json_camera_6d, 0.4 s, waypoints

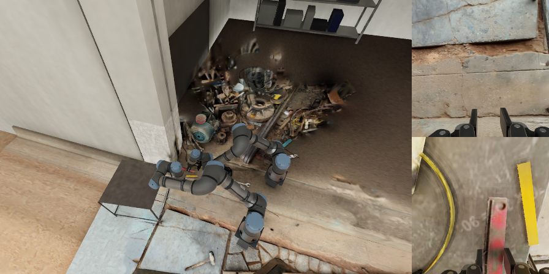R -167 310 1961, -27 57 78, -23 75 -62, 27. L -185 415 1686, 9 67 74, -93 -21 30, 29. Camera 1882, 0 -65 -76
{"right": {"position": [-0.167, 0.310, 1.961], "rotation": [0.935, 0.347, 0.069, -0.231, 0.748, -0.622], "gripper": 0.027}, "left": {"position": [-0.185, 0.415, 1.686], "rotation": [-0.358, 0.714, -0.601, -0.930, -0.212, 0.301], "gripper": 0.029}}

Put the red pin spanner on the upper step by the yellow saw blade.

{"right": {"position": [-0.167, 0.313, 1.965], "rotation": [0.935, 0.348, 0.068, -0.233, 0.748, -0.622], "gripper": 0.000}, "left": {"position": [-0.185, 0.415, 1.686], "rotation": [-0.358, 0.714, -0.602, -0.930, -0.212, 0.302], "gripper": 0.030}}
